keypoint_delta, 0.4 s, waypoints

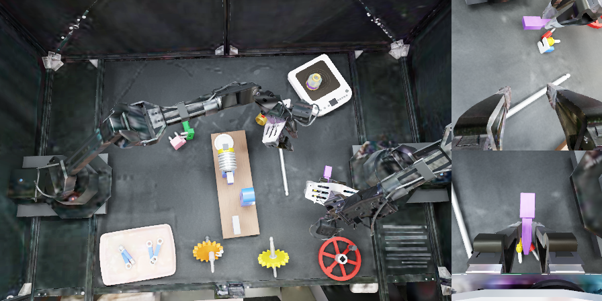R 298 986 145, 8 89 45, 98 1 -19, 11. L 192 942 254, 59 67 -45, -36 -28 -89, 39. Camera 1053, 0 97 23, 100 0 0

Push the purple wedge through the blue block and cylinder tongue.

R449415510423500457400509477 L424395528452421434484435394
